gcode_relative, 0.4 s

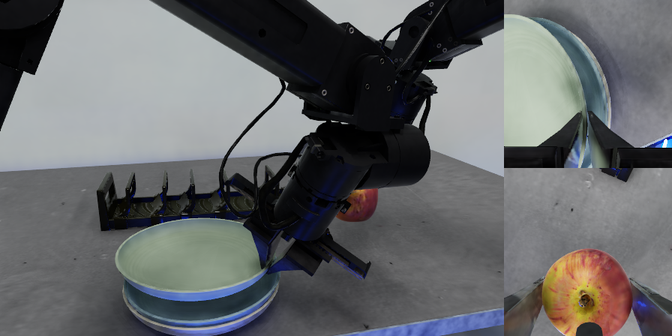R 301 -181 104, 38 14 -91, 34 -94 0, 69. L 186 -21 69, 47 23 -86, -53 -71 -47, 4. Camera -213 88 314, 93 -21 -29, -22 -98 0

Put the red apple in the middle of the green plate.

T1 G91 G1 X0.0 Y0.0 Z0.0 A0.0 B0.0 C0.0 S53.3
T2 G91 G1 X-1.6 Y-1.2 Z-8.5 A-2.1 B-0.3 C0.0 S0.0
